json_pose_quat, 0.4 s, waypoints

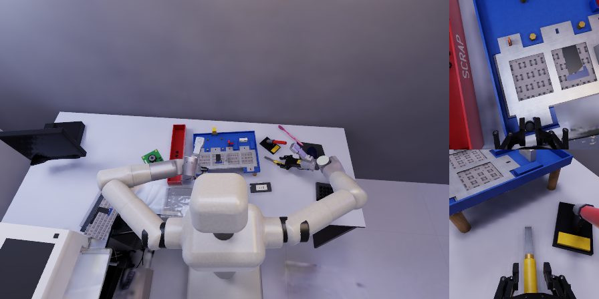R 468 -340 40, 42 70 -58, 86 -51 0, 35. L 401 116 110, 41 -8 -91, -19 -98 1, 13. Camera -182 1 1288, 51 -1 -86, -3 -100 0
{"right": {"position": [0.468, -0.340, 0.040], "rotation": [0.228, -0.771, -0.439, -0.400], "gripper": 0.035}, "left": {"position": [0.401, 0.116, 0.110], "rotation": [0.023, 0.972, -0.091, 0.214], "gripper": 0.013}}

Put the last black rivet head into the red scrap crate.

{"right": {"position": [0.469, -0.285, 0.092], "rotation": [0.282, -0.743, -0.469, -0.386], "gripper": 0.037}, "left": {"position": [0.426, 0.181, 0.124], "rotation": [0.017, 0.977, -0.091, 0.190], "gripper": 0.000}}
